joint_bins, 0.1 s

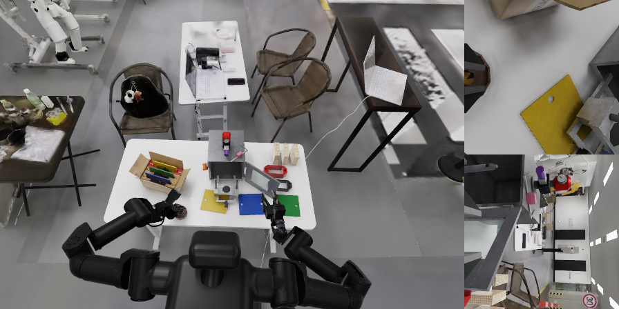R joints 7 -69 33 -129 -48 -13 -36, 439 -220 228, 97 24 -11, 24 -97 0, 39. L joints -26 74 -50 -121 68 41 7, 394 240 65, 44 -36 -82, -63 -78 0, 17. Camera -106 -48 1380, 56 2 -83, 6 -100 2

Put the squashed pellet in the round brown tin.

128 128 128 128 128 128 128 97 128 128 128 128 127 127 128 6
